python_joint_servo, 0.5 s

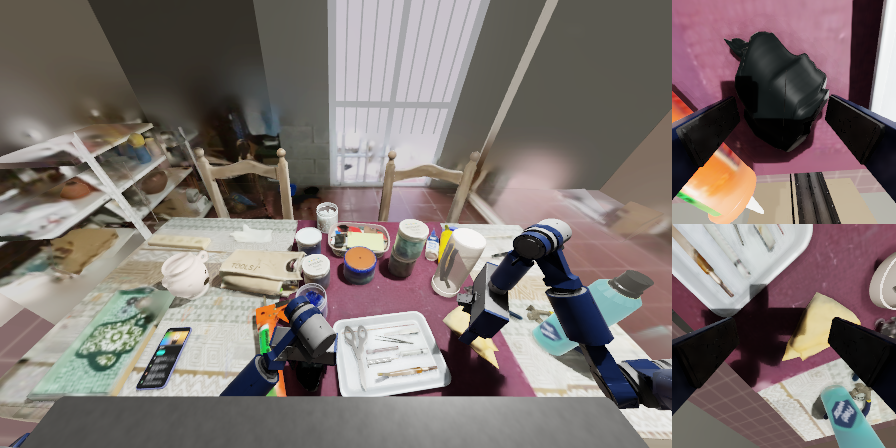R joints -66 57 81 -118 47 130 -31, 402 -364 132, 0 0 -100, 87 -50 0, 86. L joints -87 -118 147 -97 20 118 -44, 336 71 26, 0 0 -100, -10 -99 0, 84. Torso joints 554. Base. Camera 115 1 719, 78 0 -63, 0 -100 1
right.servo_j([-1.146, 0.996, 1.414, -2.058, 0.813, 2.275, -0.539])
right.gripper.move(0.086)
left.servo_j([-1.514, -2.065, 2.569, -1.687, 0.352, 2.051, -0.775])
left.gripper.move(0.084)
torso.move(0.554)
base.move(0.000, 0.000, 0.000)

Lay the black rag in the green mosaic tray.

left.servo_j([-1.509, -2.062, 2.561, -1.669, 0.353, 2.023, -0.774])
